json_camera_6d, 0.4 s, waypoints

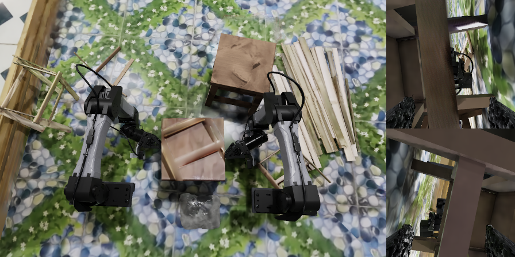R 152 123 877, -88 47 -4, 2 -3 -100, 63. L -145 81 890, 91 41 -6, 2 9 100, 62. Camera 1005, -2 -22 -97
{"right": {"position": [0.152, 0.123, 0.877], "rotation": [0.467, 0.884, -0.019, 0.023, -0.033, -0.999], "gripper": 0.063}, "left": {"position": [-0.145, 0.081, 0.890], "rotation": [-0.410, 0.909, -0.076, 0.021, 0.093, 0.995], "gripper": 0.062}}

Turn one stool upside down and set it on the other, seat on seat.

{"right": {"position": [0.144, 0.095, 0.869], "rotation": [0.395, 0.895, -0.207, -0.017, -0.219, -0.976], "gripper": 0.063}, "left": {"position": [-0.143, 0.090, 0.876], "rotation": [-0.431, 0.880, -0.198, 0.014, 0.226, 0.974], "gripper": 0.063}}
